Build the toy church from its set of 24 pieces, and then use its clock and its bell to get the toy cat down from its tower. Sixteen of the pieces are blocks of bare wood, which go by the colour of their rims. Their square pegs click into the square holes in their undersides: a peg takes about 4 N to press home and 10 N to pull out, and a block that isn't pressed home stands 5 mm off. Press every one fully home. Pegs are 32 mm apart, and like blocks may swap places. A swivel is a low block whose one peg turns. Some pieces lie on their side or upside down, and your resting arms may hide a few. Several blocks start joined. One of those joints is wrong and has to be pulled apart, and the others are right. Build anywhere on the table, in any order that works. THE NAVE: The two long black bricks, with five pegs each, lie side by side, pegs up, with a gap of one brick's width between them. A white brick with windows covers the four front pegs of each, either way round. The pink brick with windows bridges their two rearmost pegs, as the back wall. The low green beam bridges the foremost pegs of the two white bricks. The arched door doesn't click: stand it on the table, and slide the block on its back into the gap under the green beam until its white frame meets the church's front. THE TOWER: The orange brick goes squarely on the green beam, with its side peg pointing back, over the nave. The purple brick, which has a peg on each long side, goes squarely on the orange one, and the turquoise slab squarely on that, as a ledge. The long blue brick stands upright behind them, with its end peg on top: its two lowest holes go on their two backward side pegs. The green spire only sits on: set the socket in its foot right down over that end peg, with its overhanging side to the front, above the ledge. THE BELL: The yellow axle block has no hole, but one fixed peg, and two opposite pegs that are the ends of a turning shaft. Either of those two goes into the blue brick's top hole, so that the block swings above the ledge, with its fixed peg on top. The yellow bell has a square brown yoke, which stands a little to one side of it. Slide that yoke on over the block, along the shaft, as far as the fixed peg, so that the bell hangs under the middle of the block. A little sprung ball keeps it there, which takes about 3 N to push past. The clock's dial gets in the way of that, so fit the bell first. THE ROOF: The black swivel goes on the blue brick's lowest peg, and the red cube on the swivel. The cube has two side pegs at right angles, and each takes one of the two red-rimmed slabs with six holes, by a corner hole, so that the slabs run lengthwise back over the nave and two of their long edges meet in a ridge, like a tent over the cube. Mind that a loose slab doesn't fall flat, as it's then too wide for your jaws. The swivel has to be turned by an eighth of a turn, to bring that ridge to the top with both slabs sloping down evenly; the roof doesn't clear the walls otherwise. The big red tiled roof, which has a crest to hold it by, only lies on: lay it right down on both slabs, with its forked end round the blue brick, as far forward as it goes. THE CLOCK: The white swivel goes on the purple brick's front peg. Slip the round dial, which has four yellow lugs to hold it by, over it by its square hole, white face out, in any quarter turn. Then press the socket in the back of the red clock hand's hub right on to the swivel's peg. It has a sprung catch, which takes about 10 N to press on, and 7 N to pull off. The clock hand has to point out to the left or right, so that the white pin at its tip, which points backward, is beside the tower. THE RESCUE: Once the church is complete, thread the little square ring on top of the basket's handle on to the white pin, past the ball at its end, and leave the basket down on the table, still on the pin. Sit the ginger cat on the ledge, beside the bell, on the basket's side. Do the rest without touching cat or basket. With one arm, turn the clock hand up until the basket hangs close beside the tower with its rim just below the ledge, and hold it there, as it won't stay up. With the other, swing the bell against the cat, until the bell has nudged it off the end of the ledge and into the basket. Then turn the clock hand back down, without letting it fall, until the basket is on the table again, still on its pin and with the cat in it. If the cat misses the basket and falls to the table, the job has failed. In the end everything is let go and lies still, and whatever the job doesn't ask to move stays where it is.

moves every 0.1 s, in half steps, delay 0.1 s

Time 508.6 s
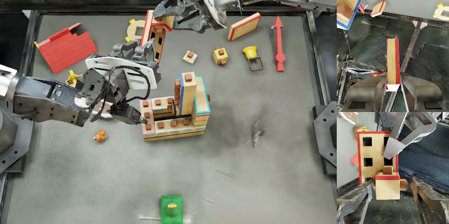C567 R494632358410543506457413477054 L489641352544538582588464469015

R530502502
R531500500
R534500500
R528504500
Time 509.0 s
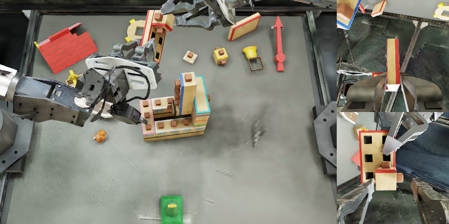C567 R498630358410542506457412477054 L489641352544538581588464469015

R528506500
R530502499
R533500499
R534502498
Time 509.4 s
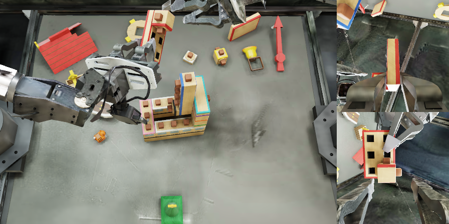C567 R503627357410542506458412477054 L489641352544538581588464469015

R535502499499502496480 L496502496504504504490
R535506499496502496480 L493500490508506511490
R535506499496502496489 L490500490510508516490
R534508500496502496500 L489498486511508517490
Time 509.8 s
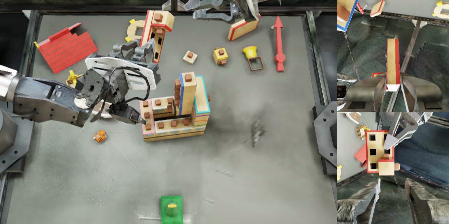C567 R508625357410542507457412477035 L489641352543538582589468468015

R525510500496502496500 L492500486510506513490
R520526500492504494500 L492498486508506511490
R517540500489506494500 L493496487508506511490
R517548500486506494500 L490496487508506511490
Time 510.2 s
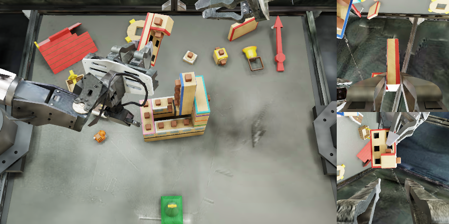C567 R513624357410543507457412479035 L488641351543537583590477464015

R518548502485508493500 L490496487508508511490
R518548502485508493500 L490496487510508513490
R518548502484508496500 L492496486510508513490
R513540502487506496500 L493498487507506510490
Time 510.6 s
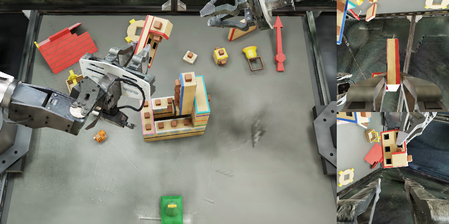C567 R515630356411545507454412487035 L486642350542536583591485460015

R514538503489506494500 L492496489506506509490
R514542500489506494500 L492496489507506510490
R517548500486508494500 L490496490508506511490
R518550502486510494500 L490496487508506511490
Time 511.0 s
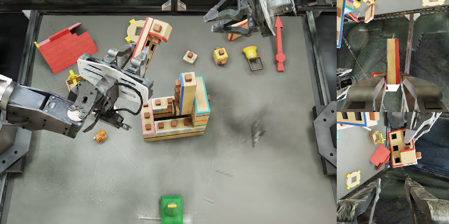C567 R518634356412546508453412493035 L486641348542536583590491458015

R518548502486510494500 L492498489508506511490
R517550500485508493500 L492498489508506511490
R518548502483508494500 L492498489508506511490
R520548500484510496500 L492498489508506511490
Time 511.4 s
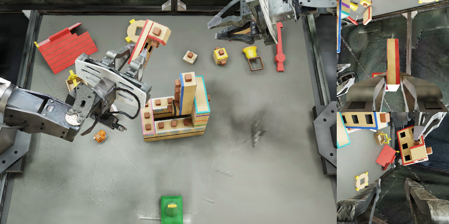C567 R520639356413548509452412501035 L485642347542535584590499456015

R520548500486510494500 L492498489508506511490
R520550497487508493500 L490496487508506511490
R520548497485508493500 L490496487508506511490
R521550499485510493500 L490496490508506511490
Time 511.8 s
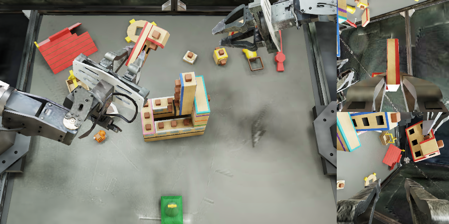C567 R523644356414550509451413508035 L484642346542534584589506454015

R523550500486510494500 L490498490508506511490
R521550499486510494500 L490498490508506511490
R517540500489506494500 L492496491507506507490
R517540497489506494500 L492498491507506510490
